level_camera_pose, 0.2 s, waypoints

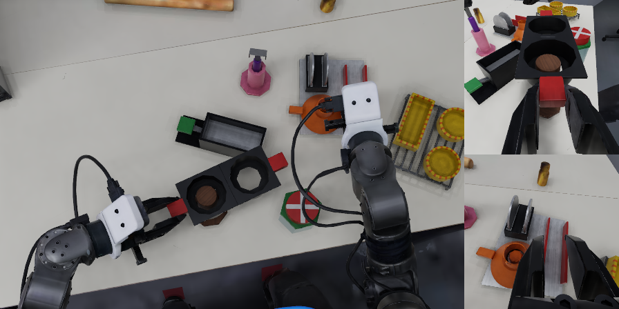R 192 861 337, -1 49 87, 98 -19 12, 16. L -83 843 152, 85 35 40, 43 0 -90, 22. Camera 958, 0 96 27, 100 0 0
R548715334499549587598481512016 L479711288585535540543500410022

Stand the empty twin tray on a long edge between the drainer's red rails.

R550710330484529594590465526017 L480705289585534541543501410007
